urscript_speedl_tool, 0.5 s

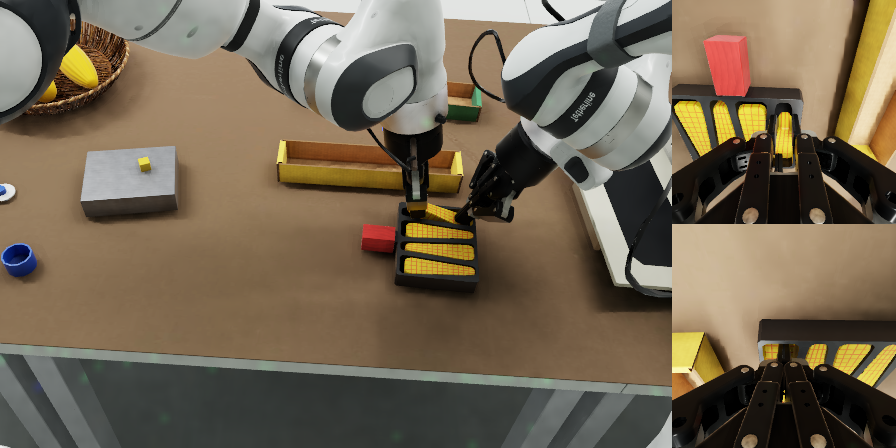R 212 691 634, -43 90 1, -5 -2 -100, 0. L 145 682 644, 17 98 -1, 5 0 100, 18. Camera 721, 3 75 66, 100 -4 0

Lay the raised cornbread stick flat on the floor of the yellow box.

speedl(in_tool([0.000, 0.000, 0.000, 0.00, 0.00, 0.00]), a=5) # right
rq_move(254) # right
speedl(in_tool([0.001, 0.000, 0.000, 0.00, 0.00, 0.00]), a=5) # left
rq_move(203) # left
